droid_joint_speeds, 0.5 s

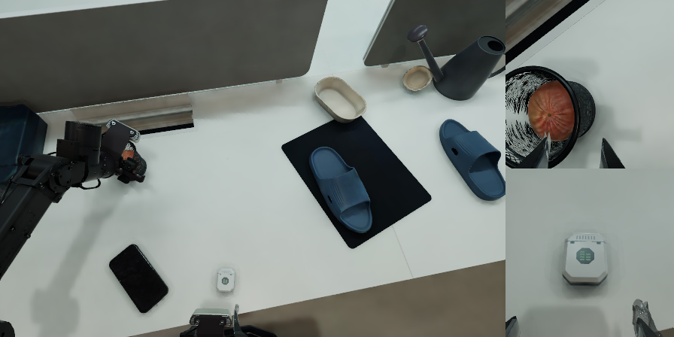R joints 81 96 48 -43 54 89, 182 -76 63, 79 -14 -60, -16 -99 2, 65. L joints -18 133 127 -51 -4 19, 559 131 127, 51 -10 -85, -52 -83 -21, 34. Camera 209 -153 761, 41 -6 -91, -13 -99 0

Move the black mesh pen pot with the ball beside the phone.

[-0.02, 0.03, -0.04, 0.09, -0.02, -0.02, 0.26, 0.00, 0.01, 0.00, 0.00, 0.00, 0.00, 0.62]
